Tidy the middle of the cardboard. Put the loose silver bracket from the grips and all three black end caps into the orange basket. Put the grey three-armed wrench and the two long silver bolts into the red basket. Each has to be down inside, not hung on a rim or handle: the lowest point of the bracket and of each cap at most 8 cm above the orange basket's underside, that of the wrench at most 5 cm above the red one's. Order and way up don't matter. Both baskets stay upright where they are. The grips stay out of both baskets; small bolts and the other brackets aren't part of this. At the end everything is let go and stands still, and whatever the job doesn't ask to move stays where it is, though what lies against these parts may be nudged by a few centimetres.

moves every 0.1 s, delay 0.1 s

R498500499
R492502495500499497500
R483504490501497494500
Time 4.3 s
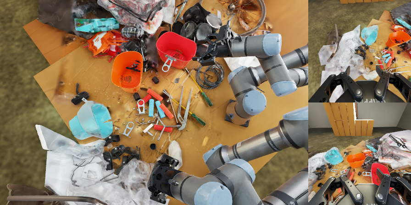C572 R540699376421555528533500594088 L494699246454587517537501593087

R472507482501495490500
R460511475502493486500
R448517468502491482500
R437525461502490478500
R428535455501488475500
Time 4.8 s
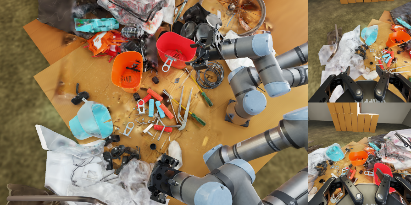C572 R531702371426563524528496596088 L494699246454587517537501593087

R420546451500488472500
R414558448500487470500
R411571446499487469500
R411583445498486468500
R432568458498490476500
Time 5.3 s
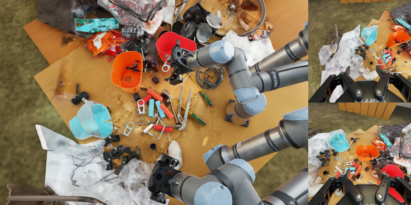C572 R507716356445582516513490599088 L494699246454587517537501593087

R435577458497490476500
R438585459496491475500
R437598457495490473500
R439609457495491472500
R455587467496493479500
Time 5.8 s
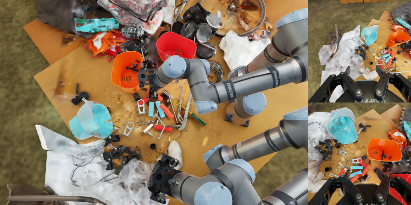C572 R486741343468594507500492600088 L494699246454587517537501593087

R460589470496494480500
R467588472495494481500
R470589474495495481500
R475585476495495482500
R481574480496496485500
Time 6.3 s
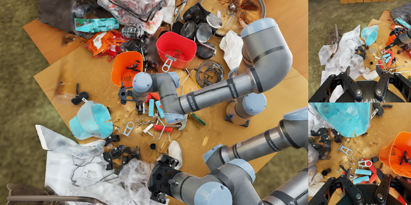C572 R473771333491600500491499600088 L494699246454587517537501593087

R487556486497497489500
R492537491498498493500
R495522495499499496500
R497512498
R498506499
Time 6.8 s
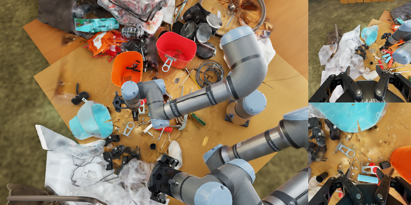C572 R470784330500600498489502599088 L494699246454587517537501593087

R499503500
hold
hold
hold
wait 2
R500505499500500500460
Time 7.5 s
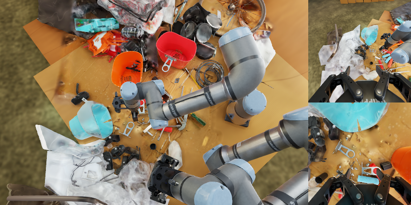C572 R469785330501600497488503599088 L494699246454587517537501593087

R501511499500500500460
R501517499500501500460
R502522499
R502524499500501500460
R502525499500500500466
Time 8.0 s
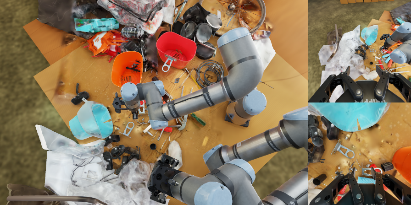C572 R469788330500600497489503599052 L494699246454587517537501593087

R501525499500500500475
R501525498500500500475
R501524498500500500488
R501523498
R501520498
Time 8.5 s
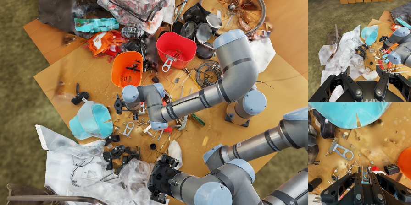C572 R470795330500600497489503599022 L494699246454587517537501593087

R501518498
R501514499
R501511499
R501507499
R501505499
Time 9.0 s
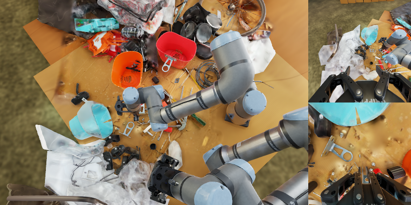C572 R470800330500600497489503599022 L494699246454587517537501593087

R501503499500500500478
R501502499500500500478
R501501499500500500478
hold
R500499499500500500493
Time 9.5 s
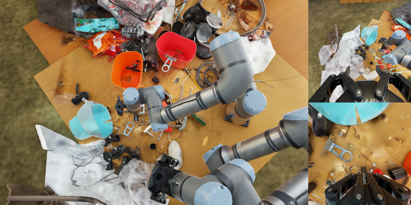C572 R470801330500600497489503599003 L494699246454587517537501593087

hold
R500485500
R500472500
R500450500
R498432500
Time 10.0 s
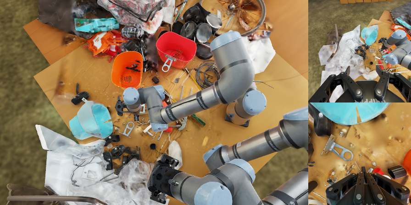C572 R470798329501600497489503599002 L494699246454587517537501593087

R498421503
R497414506
R494413516500502501498
R491413525500503501498
R492434523500503501498
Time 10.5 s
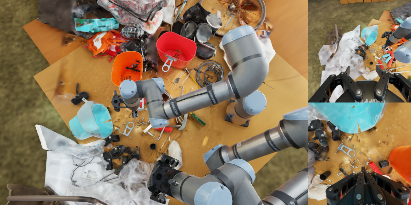C572 R469774331501600497490503599003 L494699246454587517537501593087

R489439533499505501498
R487442542499507501497
R484441551499508502497
R481439559498510502497
R480438563498510502497
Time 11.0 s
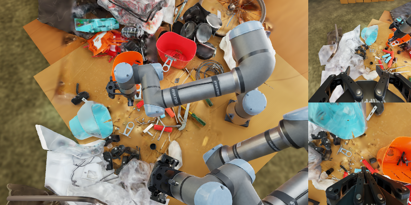C572 R466757342500600497496503600003 L494699246454587517537501593087

R484452550499508501497
R484453551499508501497
R485454550499508501497
R483451553499508501497
R487462542499506501497
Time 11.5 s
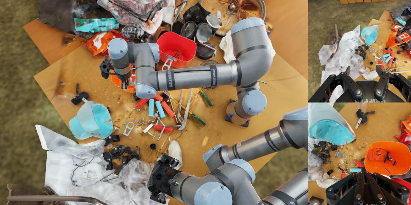C572 R461743357498600496504505600003 L494699246454587517537501593087

R491473530499504501497
R495484518
R498492510
R499496506
R499497504
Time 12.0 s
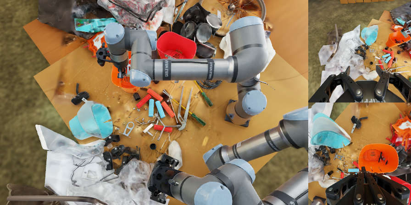C572 R459735365497600495508505599003 L494699246454587517537501593087

R500498503
hold
hold
hold
hold
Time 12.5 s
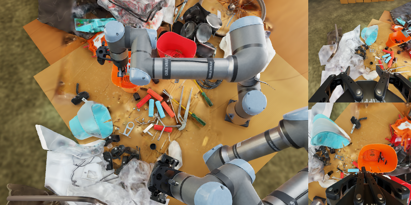C572 R459735366497600495509506599003 L494699246454587517537501593087

hold
R497509502
R489532510501501500497
R480565521
R474601535501501501497
R473631546501502502497
R480610539
R487620543
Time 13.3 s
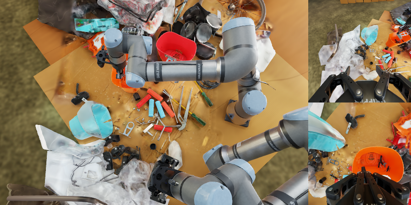C572 R452759374496600496510505599003 L494699246454587517537501593087

R495620543501501502497
R498595534
R503590532
R505570525
R505550517
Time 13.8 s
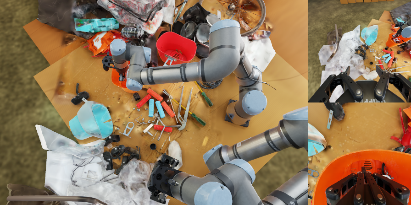C572 R451787384494600496510504599003 L494699246454587517537501593087

R504532511
R502518506
R501509503
R501505502
R501503501
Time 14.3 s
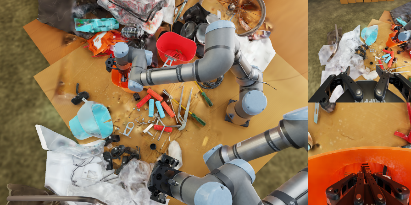C572 R452797388494600496510504599003 L494699246454587517537501593087

hold
hold
hold
hold
R499498499
R499498499500501500517
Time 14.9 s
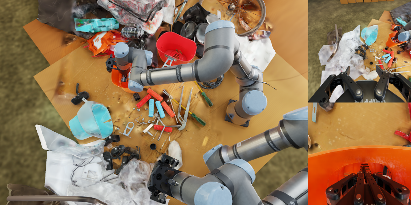C572 R452797388494600496511504599003 L494699246454587517537501593087

R499498499500501500517
R499498499500501500517
R499497499501500501517
R499484499
R499470500
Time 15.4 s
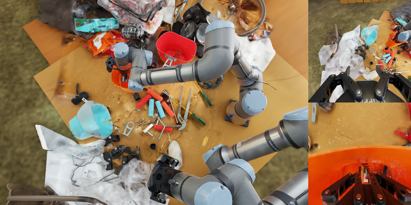C572 R452797388494600497511504599020 L494699246454587517537501593087

R500450500
R500434500
R504422499500500500540
R508416498500500500540
R521419494502506503540
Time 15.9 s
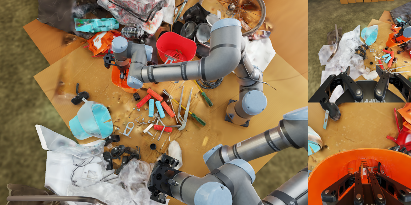C572 R452780388493600497511503599020 L494699246454587517537501593087

R533424490504513506540
R546432486506519509532
R557439483507523510516
R563443482508525511507
R567445481508526512507
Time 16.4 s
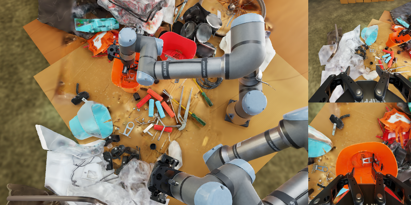C572 R464757384486599505527499596066 L494699246454587517537501593087

R569446480509527512500
R570447480509527513500
R571447480509527513500
R571448480509527513500
R569449481509526512500
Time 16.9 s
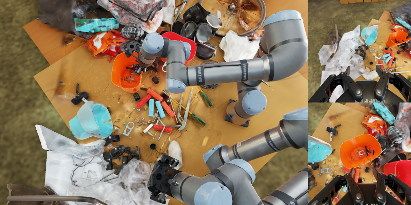C572 R484740377477595519553496585067 L494699246454587517537501593087

R568451482508525512500
R551464487506519509500
R534477492504513506500
R520488496502507503500
R510496498501503501500
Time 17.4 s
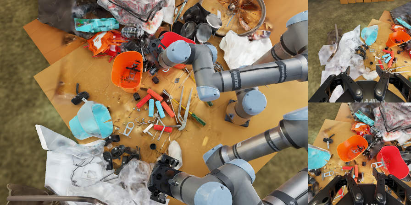C572 R499729373473591530569496572067 L494699246454587517537501593087

R505499499
R503501500
hold
hold
hold
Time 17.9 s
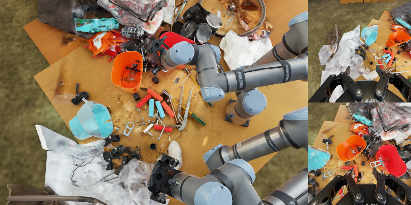C572 R501728372473591532571496571067 L494699246454587517537501593087

hold
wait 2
R497506500500501500500
R492521501501505501500
R485543502503509502500
R481569504505514504500
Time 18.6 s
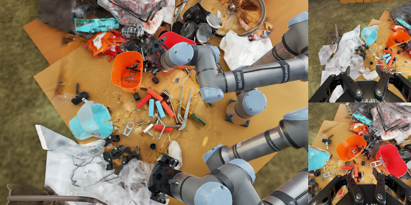C572 R500730372474591532571496570067 L494699246454587517537501593087

R480593504506519506500
R485611506507522508500
R494620508508524510500
R504621511509525512500
R514613513509524513500
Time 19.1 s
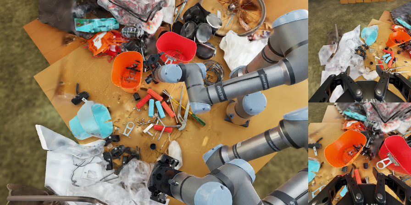C572 R495761374476586544585497552067 L494699246454587517537501593087

R522599514509522513500
R525580513507518511500
R522558510506513509500
R516537507504509506500
R509521504502505504500
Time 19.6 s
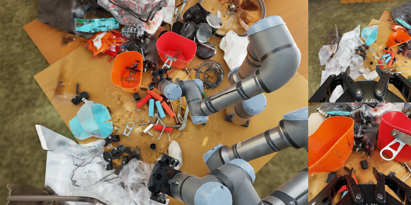C572 R501786378476580555593503536067 L494699246454587517537501593087

R505510502501503502500
R502504500
hold
hold
hold
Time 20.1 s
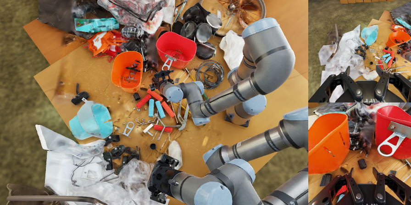C572 R503789379476579557594505533067 L494699246454587517537501593087

hold
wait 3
R499505503
R497509506
R496513509
R495516512
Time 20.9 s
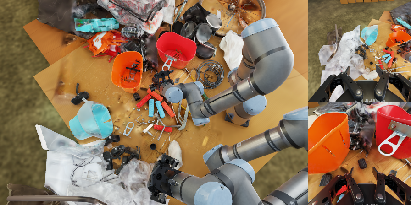C572 R502791379476579557594505533067 L494699246454587517537501593087

R494518513
R494518513
R494518514
R494518514
R494517513
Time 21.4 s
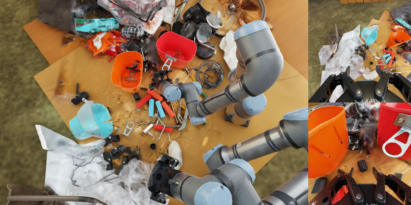C572 R501796382476579557594505533067 L494699246454587517537501593087

R494516512
R495514511
R495512509
R496509507
R497507506
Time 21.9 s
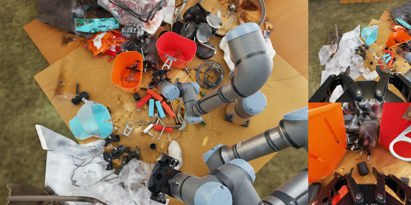C572 R500800386476579557594505533067 L494699246454587517537501593087

R498504504
R498503503
R499501502500500500460
R499500501500500500460
R499500501500500500460
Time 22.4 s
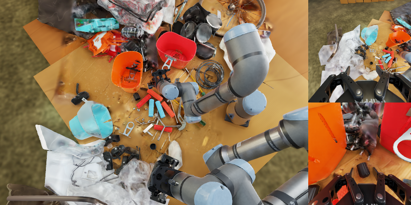C572 R499802387476579557594505533067 L494699246454587517537501593087

hold
R499499501500500500460
R500500500500500500460
R504489492500500500460
R507479485500500500460
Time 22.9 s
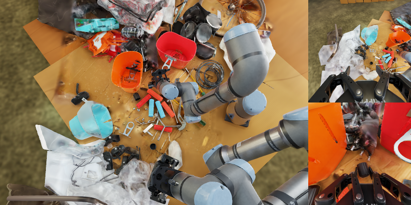C572 R499802387476579557594505533041 L494699246454587517537501593087

R507459477499499500460
R507443471
R498432477496494494490
R490426483493490490490
R478423493490487486490
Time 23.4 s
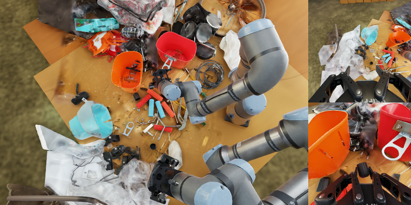C572 R500790381477580556594504534041 L494699246454587517537501593087

R471421502488485483490
R466420508487484482490
R463419512486483481490
R472437510489487486490
R472437511489487486490
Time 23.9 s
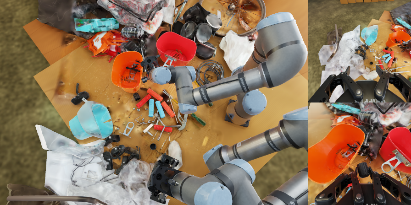C572 R491767381484589542587493548041 L494699246454587517537501593087

R471438512489487486490
R468435513489486484490
R466432513488485484490
R474447510491488487490
R483464507494492491490
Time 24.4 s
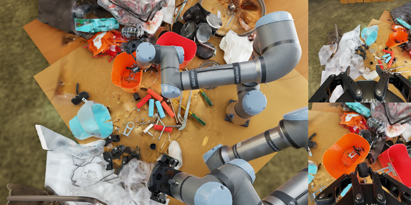C572 R482748385493595530578487561041 L494699246454587517537501593087

R491479504496496495490
R496490502498498498490
R498495501
R499498500
hold
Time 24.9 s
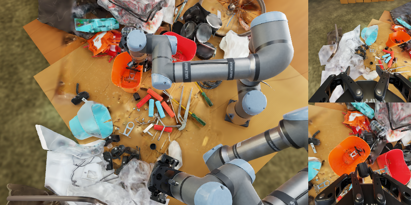C572 R478741386497597525574485566041 L494699246454587517537501593087

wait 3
R493511502
R476539510
R455580520
R439621530
R448606527
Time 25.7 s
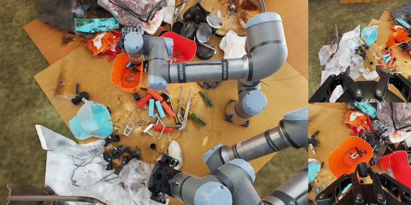C572 R473749388497597525574485566041 L494699246454587517537501593087

R449624531500500499490
R465592523
R469599525
R477585521
R484564516
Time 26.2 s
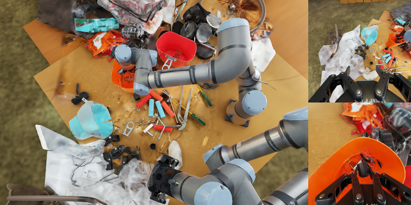C572 R459782397498597525574485566041 L494699246454587517537501593087

R490542510
R495523506
R498511503
R499504501
hold
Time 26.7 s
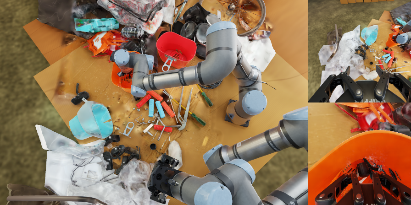C572 R456795400498597525574485566040 L494699246454587517537501593087

R500497499
R501496499
R501496499
R501496499
R501496499
R500497499
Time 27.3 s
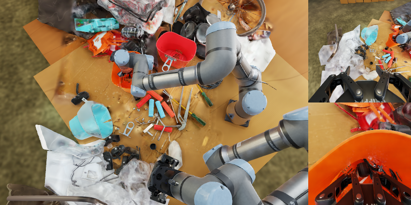C572 R456795400498597525574485566040 L494699246454587517537501593087

hold
hold
hold
hold
hold
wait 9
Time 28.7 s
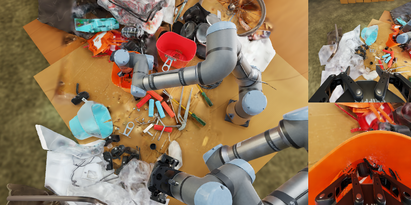C572 R456795400498597525574485566040 L494699246454587517537501593087

R500500501500500500517
R500499501500500500517
R500499500500500500517
R500499500500500500517
R501484498500500500514
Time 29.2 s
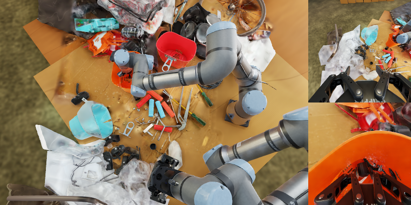C572 R456795400498597525574485566050 L494699246454587517537501593087

R501468496
R502446490
R503427484
R508422469500491499500
R512422457499483498500
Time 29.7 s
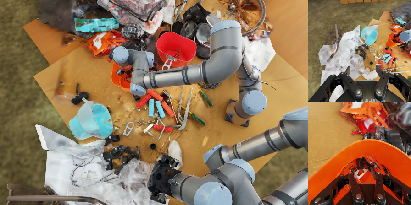C572 R457784398498597525573484566057 L494699246454587517537501593087

R511441462499484498500
R515446453498479497500
R519449446497476497500
R521448438496473496500
R523447433496471496500
